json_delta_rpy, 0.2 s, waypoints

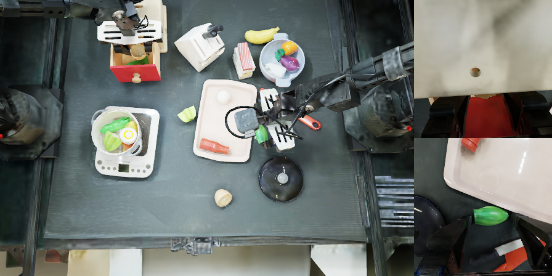R -34 -159 15, -8 28 -96, 97 22 -1, 61. L 183 166 58, 11 1 -99, 2 -100 0, 37. Camera -230 -19 806, 22 1 -97, -2 -100 -1

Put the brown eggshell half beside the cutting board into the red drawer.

{"right": {"position": {"x": 1.0, "y": -4.7, "z": -8.2}, "rotation": {"roll": -1.5, "pitch": -0.1, "yaw": -0.2}, "grip": 1.00}, "left": {"position": {"x": -1.0, "y": 2.7, "z": -0.9}, "rotation": {"roll": 0.3, "pitch": 0.0, "yaw": 0.0}, "grip": 0.53}}
